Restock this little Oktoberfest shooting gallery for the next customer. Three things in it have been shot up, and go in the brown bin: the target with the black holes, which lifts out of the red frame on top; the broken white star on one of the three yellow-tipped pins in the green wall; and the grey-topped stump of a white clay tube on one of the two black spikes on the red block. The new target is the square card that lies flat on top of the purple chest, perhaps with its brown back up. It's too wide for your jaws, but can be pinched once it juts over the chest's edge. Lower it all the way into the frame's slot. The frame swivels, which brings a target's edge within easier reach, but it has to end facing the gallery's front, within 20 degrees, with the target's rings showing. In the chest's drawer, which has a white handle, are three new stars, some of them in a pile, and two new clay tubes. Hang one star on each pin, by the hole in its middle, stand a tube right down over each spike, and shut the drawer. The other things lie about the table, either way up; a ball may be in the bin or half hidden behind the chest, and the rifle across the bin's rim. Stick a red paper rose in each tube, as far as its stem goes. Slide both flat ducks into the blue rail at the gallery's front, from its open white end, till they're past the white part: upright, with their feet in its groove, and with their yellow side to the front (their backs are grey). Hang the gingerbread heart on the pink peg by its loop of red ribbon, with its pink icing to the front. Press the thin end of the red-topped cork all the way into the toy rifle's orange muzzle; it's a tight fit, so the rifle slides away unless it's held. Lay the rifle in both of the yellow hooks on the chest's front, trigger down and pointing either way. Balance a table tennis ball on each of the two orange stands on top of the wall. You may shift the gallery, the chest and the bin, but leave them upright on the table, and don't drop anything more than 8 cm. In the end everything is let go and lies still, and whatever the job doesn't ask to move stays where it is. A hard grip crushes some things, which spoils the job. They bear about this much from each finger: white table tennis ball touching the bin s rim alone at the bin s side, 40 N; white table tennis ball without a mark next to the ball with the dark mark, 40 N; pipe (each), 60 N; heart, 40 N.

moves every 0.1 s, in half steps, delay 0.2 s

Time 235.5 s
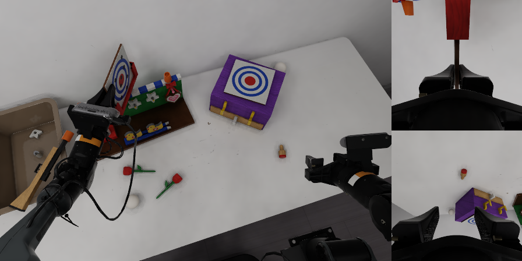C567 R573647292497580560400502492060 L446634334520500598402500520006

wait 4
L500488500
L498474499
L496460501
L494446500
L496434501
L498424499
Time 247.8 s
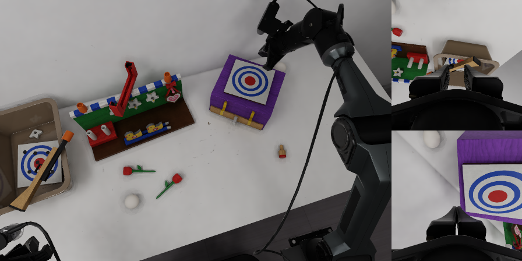C567 R548654376469587540456524413000 L411645245475580554413505451021

R487514515502490501500 L498504491500504508500
R490514514502492501500 L498504491500504508500
R488514513499492502500 L498504493500504508500
R488514513499492502500 L500502494500504508500
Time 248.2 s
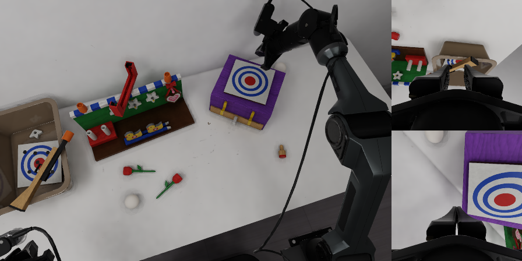C567 R546657379468586540460526412000 L411645244472580554412502453021

R491510508499494502500 L499502496500504506500
R493506502 L501502498500504506500
R494504500
R496502501
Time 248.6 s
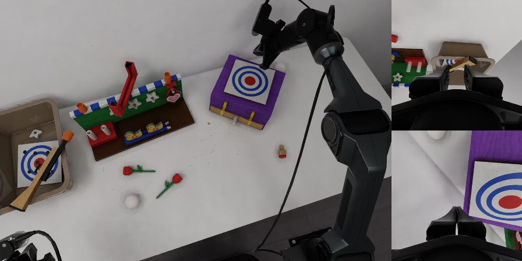C567 R545659380467586539463526411000 L411644243471579554411498454021

R496502501 L498504501
R496502501
R496502501
L497498503
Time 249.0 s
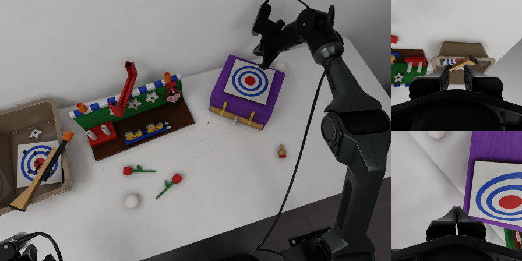C567 R545658381466586539463526411000 L411645242471579554411497455021

L499496504
hold
hold
hold
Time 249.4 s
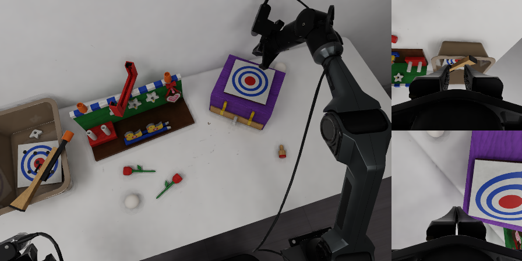C567 R545659381466586538463526410000 L411645242470578555411497455021

hold
R500518500
R498534499
R498550499
R498556499
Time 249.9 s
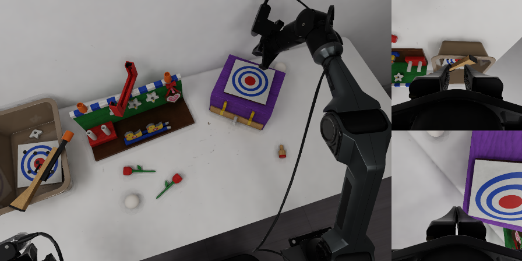C567 R545660381466586538464526410000 L411645243470578555411497455022

R495540490
R492524479
R488508471
R486504464
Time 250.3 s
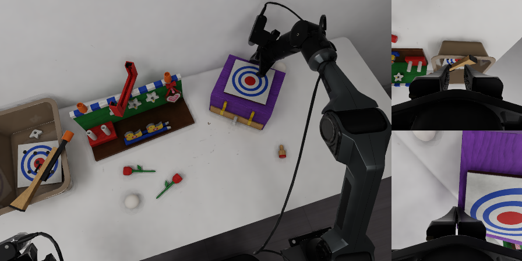C567 R544667379466586538464525410000 L411645243470578555411497455022

R484504462
R485504460
R487504461
R487504461
